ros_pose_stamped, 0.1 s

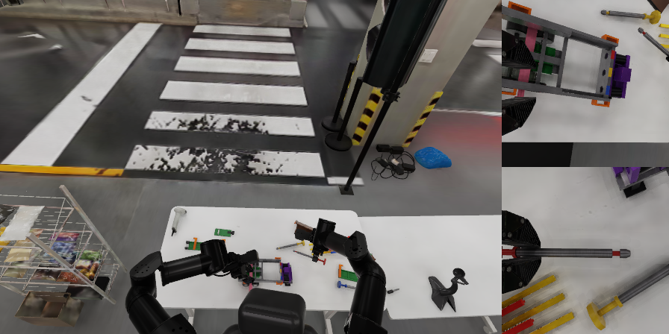R 502 -330 56, -3 -6 -100, 92 -40 0, 11. L 385 25 127, 7 -50 -86, -99 -13 0, 35. Camera -95 78 1398, 69 -4 -72, -2 -100 3
right_pose: {position: {x: 0.5024, y: -0.3305, z: 0.0563}, orientation: {x: 0.836, y: 0.548, z: -0.028, w: 0.018}}
right_gripper: {position: 0.0110}
left_pose: {position: {x: 0.3847, y: 0.0252, z: 0.1271}, orientation: {x: 0.726, y: -0.636, z: 0.196, w: 0.171}}
left_gripper: {position: 0.0354}

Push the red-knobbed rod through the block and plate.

right_pose: {position: {x: 0.5023, y: -0.3305, z: 0.0562}, orientation: {x: 0.836, y: 0.548, z: -0.028, w: 0.019}}
right_gripper: {position: 0.0000}
left_pose: {position: {x: 0.3837, y: 0.0218, z: 0.1270}, orientation: {x: 0.694, y: -0.671, z: 0.186, w: 0.181}}
left_gripper: {position: 0.0344}
